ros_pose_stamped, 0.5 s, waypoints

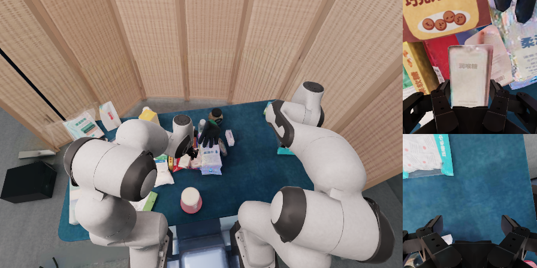R 374 -391 284, -1 0 -100, -98 17 0, 85. L 385 70 104, -1 1 -100, -28 -96 0, 56. Camera -126 16 1117, 54 -3 -84, -5 -100 0
right_pose: {position: {x: 0.3740, y: -0.3914, z: 0.2844}, orientation: {x: 0.643, y: -0.766, z: 0.000, w: 0.003}}
right_gripper: {position: 0.0849}
left_pose: {position: {x: 0.3850, y: 0.0696, z: 0.1042}, orientation: {x: -0.990, y: 0.142, z: 0.007, w: 0.002}}
left_gripper: {position: 0.0559}

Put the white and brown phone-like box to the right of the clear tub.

right_pose: {position: {x: 0.3741, y: -0.3914, z: 0.2844}, orientation: {x: 0.643, y: -0.766, z: 0.001, w: 0.003}}
right_gripper: {position: 0.0850}
left_pose: {position: {x: 0.2668, y: -0.0555, z: 0.1034}, orientation: {x: -1.000, y: 0.007, z: 0.003, w: 0.001}}
left_gripper: {position: 0.0158}
